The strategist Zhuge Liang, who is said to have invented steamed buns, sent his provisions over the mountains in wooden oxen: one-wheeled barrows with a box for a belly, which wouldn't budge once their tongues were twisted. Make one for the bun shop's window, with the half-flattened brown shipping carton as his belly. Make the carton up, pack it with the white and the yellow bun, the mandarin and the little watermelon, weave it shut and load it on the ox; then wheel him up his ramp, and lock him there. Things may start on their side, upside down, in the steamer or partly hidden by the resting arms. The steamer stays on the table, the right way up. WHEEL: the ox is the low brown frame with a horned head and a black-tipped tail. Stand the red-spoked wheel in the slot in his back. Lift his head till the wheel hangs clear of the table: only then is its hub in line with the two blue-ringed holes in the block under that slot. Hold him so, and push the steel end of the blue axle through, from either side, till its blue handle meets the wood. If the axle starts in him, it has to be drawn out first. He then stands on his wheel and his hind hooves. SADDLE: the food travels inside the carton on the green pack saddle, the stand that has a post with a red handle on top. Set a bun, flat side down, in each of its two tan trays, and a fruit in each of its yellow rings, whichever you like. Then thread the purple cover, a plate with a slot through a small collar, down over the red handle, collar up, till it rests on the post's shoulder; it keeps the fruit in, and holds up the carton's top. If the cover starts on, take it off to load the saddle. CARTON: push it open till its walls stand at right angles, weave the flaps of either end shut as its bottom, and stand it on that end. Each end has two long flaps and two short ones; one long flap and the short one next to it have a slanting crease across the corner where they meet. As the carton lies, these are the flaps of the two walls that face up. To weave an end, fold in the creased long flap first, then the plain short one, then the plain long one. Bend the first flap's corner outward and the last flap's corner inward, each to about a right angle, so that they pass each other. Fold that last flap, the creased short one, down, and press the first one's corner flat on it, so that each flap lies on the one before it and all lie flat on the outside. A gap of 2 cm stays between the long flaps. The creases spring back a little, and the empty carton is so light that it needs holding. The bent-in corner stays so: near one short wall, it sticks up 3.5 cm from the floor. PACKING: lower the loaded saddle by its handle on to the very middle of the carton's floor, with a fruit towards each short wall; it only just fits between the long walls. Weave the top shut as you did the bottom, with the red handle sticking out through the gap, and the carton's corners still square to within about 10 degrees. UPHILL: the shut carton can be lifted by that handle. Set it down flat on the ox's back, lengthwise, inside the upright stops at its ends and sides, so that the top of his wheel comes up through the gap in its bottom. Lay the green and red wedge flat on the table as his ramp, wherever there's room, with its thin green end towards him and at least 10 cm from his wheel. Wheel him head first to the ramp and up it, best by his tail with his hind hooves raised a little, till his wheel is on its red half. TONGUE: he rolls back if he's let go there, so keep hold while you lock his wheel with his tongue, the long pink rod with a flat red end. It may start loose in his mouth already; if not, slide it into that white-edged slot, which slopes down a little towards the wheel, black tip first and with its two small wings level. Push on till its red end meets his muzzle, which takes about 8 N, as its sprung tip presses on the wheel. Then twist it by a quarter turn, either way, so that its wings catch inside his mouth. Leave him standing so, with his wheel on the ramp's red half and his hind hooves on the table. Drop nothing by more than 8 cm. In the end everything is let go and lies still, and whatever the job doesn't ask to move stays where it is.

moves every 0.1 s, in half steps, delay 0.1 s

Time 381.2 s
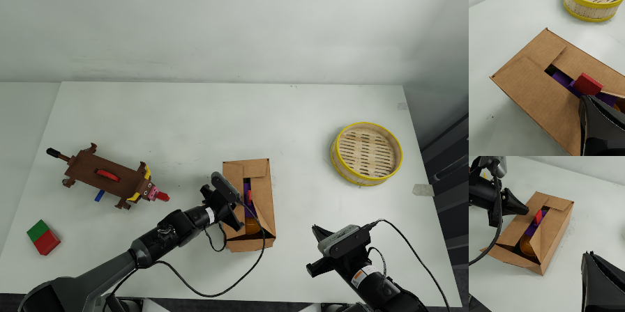C565 R543667280462558572589501547000 L501695304557568547565499424000

R501504503 L516494424494518505500
R501504503 L525504429494520508500
R501504503 L533512431495520507500
R501504503 L528510446495516507500
R501504503 L526512459497512505500
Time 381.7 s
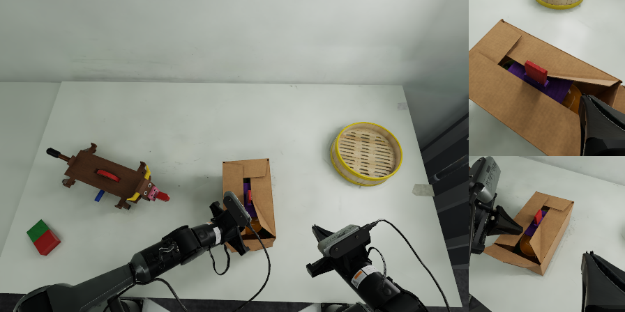C565 R543667280462558572589501547000 L508696289560571536553498415000

R501504503 L526514467495512507500
R501504503 L535508485498508503500
R501504503 L541502504
R501504503 L550488523
R501504503 L553478529
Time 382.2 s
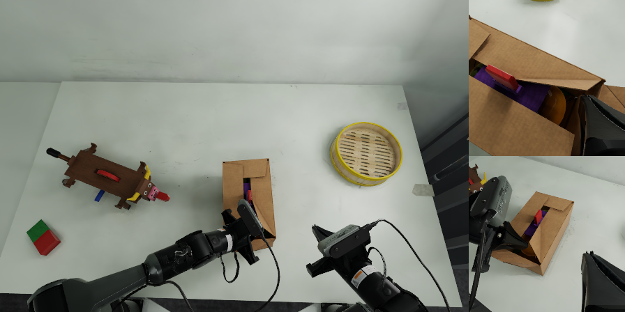C565 R543667280462558572589501547000 L515699287560574531549498413000

R501504503 L540476523
R501504503 L534480521
R501504503 L531482519
R501504503 L523484516
R501504503 L512486511
